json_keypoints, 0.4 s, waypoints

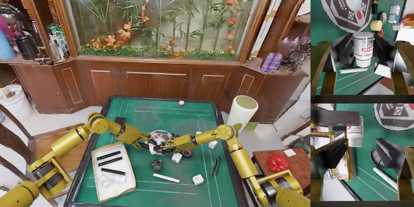R 546 -34 120, 16 72 -68, 19 -69 -70, 53. L 584 10 109, 18 -68 -71, 16 -69 70, 36. Camera -24 -21 975, 74 2 -67, 6 -100 3
{"right": {"points": [527.7, -120.8, 201.2, 539.5, -9.0, 145.6, 553.1, -59.8, 94.6]}, "left": {"points": [562.8, 91.6, 194.0, 588.4, -9.4, 128.1, 579.7, 29.4, 88.9]}}

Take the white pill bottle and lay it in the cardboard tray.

{"right": {"points": [559.7, -179.7, 223.9, 585.1, -93.8, 139.4, 596.6, -141.5, 112.8]}, "left": {"points": [551.8, 131.5, 214.4, 556.3, 60.9, 116.9, 560.1, 77.8, 106.9]}}
